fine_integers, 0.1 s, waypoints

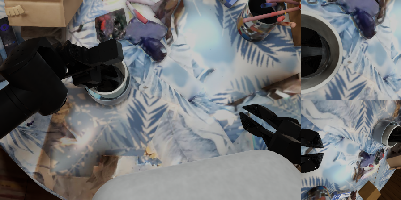R 316 -188 128, 54 51 -66, 84 -34 43, 11. L 403 161 28, 11 -41 -90, -97 -23 -1, 17. Camera 156 38 894, 22 2 -98, 8 -100 0
31560,-18794,12761,-21802,-17749,-12610,1058,40333,16056,2780,22180,-17576,5062,1682

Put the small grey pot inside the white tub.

31581,-18782,12801,-21802,-17759,-12595,980,40342,16052,2783,22283,-17506,5006,1334
